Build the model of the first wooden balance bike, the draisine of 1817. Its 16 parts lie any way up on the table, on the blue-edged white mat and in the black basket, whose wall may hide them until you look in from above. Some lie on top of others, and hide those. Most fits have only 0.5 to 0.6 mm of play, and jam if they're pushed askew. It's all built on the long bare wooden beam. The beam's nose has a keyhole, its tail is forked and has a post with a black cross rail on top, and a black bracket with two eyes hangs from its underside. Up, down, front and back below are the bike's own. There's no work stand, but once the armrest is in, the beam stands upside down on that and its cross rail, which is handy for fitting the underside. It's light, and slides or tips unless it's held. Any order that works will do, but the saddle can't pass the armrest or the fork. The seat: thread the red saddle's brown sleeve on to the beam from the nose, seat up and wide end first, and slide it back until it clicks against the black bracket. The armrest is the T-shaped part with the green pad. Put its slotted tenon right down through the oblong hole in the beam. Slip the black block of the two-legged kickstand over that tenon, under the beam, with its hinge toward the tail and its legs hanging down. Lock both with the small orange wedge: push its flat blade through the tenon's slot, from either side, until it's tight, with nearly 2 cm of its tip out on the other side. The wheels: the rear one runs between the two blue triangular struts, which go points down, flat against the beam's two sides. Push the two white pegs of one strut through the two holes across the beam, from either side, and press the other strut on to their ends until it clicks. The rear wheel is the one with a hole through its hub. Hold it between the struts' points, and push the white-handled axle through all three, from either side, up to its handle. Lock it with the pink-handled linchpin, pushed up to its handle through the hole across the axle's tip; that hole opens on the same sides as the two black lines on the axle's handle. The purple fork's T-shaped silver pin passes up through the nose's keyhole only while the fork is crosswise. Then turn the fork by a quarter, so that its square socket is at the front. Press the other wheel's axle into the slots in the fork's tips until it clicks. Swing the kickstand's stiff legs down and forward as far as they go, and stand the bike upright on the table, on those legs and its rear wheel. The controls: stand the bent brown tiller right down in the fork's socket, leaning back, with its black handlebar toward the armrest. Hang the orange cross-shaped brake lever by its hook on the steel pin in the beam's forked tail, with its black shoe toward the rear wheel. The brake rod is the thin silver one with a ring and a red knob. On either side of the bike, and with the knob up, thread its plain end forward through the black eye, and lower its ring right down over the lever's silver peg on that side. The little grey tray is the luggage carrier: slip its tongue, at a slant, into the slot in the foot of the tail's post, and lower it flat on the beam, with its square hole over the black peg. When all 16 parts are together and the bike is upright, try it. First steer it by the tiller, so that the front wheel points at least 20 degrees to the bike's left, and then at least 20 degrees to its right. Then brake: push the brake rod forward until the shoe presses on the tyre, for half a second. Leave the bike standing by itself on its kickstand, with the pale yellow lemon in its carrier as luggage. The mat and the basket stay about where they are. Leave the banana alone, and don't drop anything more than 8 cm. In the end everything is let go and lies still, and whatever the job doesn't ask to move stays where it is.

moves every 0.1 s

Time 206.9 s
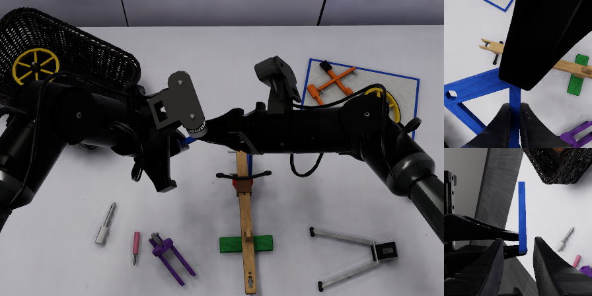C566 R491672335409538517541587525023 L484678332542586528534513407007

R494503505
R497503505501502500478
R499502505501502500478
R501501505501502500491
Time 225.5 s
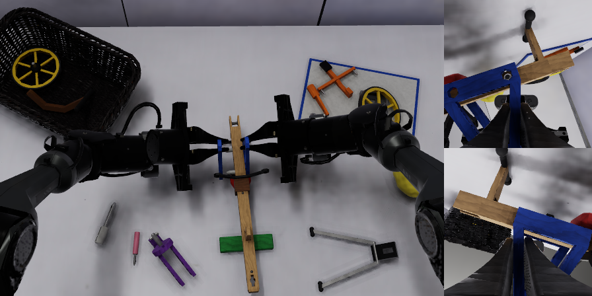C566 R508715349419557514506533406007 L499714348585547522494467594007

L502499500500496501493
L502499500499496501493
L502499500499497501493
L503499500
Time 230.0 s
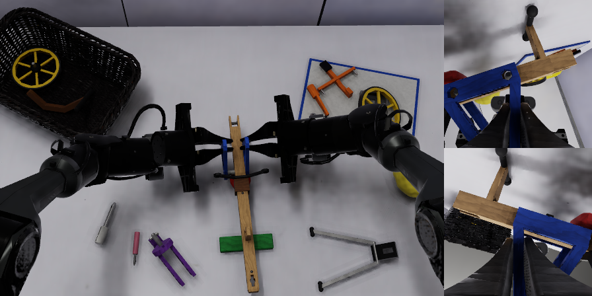C566 R508715349419557514506532406007 L501713348584549525491468594007

L508500503
L509500503
L510500503
L509500503
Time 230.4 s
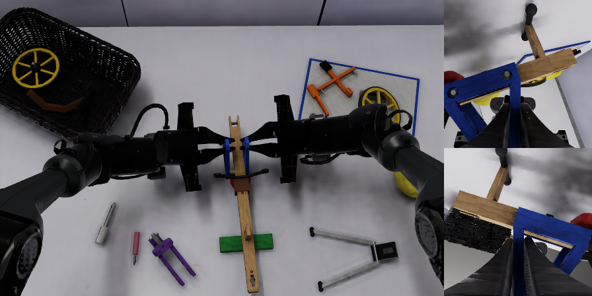C566 R508715349419557514506532406007 L502713349583549525491468594007

L508500502
L507499502
L507500502
L507499502
L507499502
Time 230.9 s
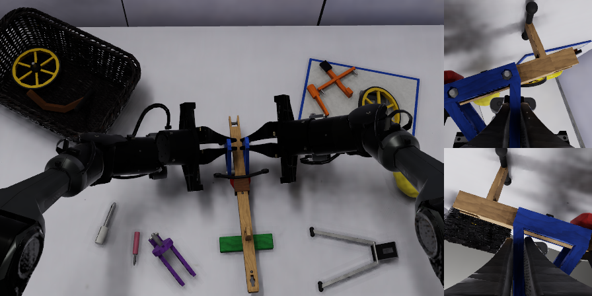C566 R508715349419557514506532406007 L503713349583549525491468594007

L505499502
L502500501
hold
hold
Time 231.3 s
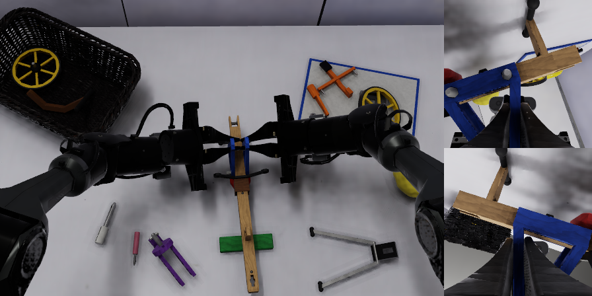C566 R508715349419557514506532406007 L504713349584549525490468594007

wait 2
L501500501
L502499500
L503499501501500499493
L504499501
L504499500
L504499500
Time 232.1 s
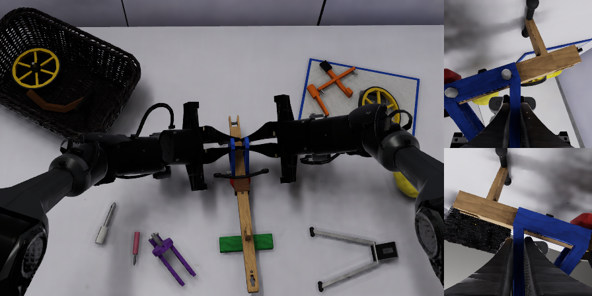C566 R508715349419557514506533406007 L504713349584548525490468594007

L504499500
L504499500
L503499500
L503499500
L503499500
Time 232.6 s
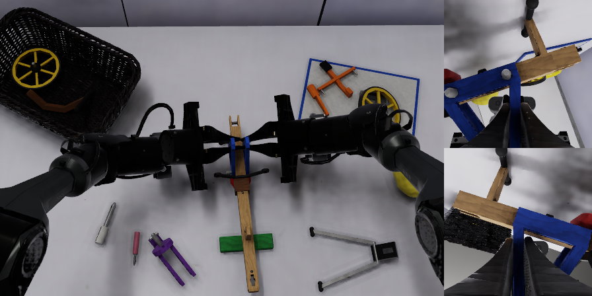C566 R508715349419557514506533406007 L504713349584548525490467594007

L503499500
L503499500
L502499500
L502499500
L502499500
L502499499
L502499499
L502499499
L502499499
L501499500
L500500500
L500500500500500500514
L500500500500500500511
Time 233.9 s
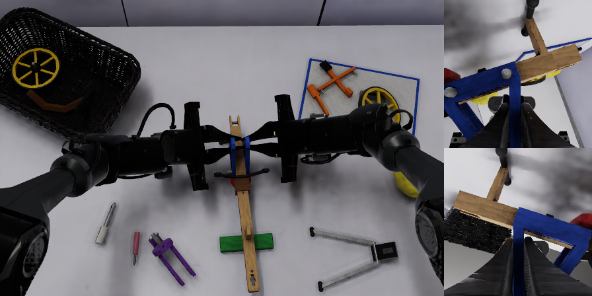C566 R508715349419557515506533406007 L505713349584547526489467594013

L499500500500500500508
L496502499
L496503498
L496503498
L496503498
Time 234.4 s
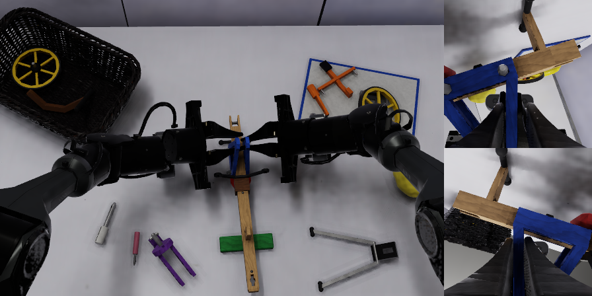C566 R508715349419557514506533406007 L506713350584547526489467594018

L496502499
L497502499
L497502499
L498501500
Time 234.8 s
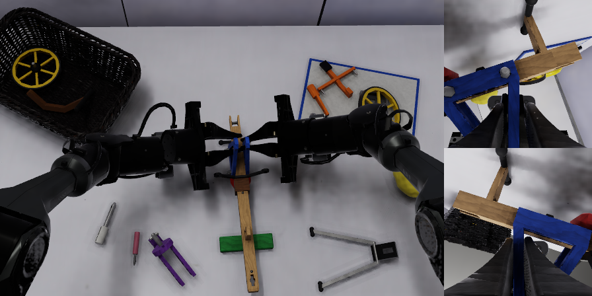C566 R508715349419557514506533406007 L505713349584548526490467594018

hold
hold
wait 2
R500500500500500500514
R500500501500500500510
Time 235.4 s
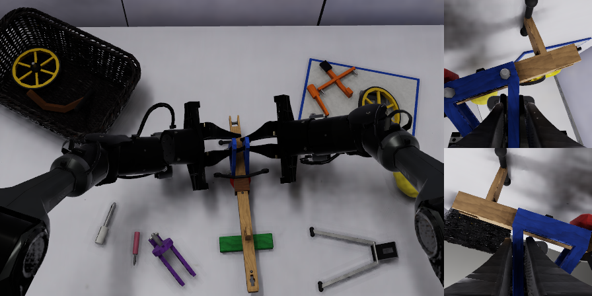C566 R508716349419557514506532406013 L505713349584548526490467594018

R500500501500500500507
R501496502
R501496502
R501496502
R501497502
R501497502
R501497502
R501497502
R501497502
R501497502
R501497502
R501497502
R501498502
R500498501
R500498501
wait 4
R509494500 L491494497
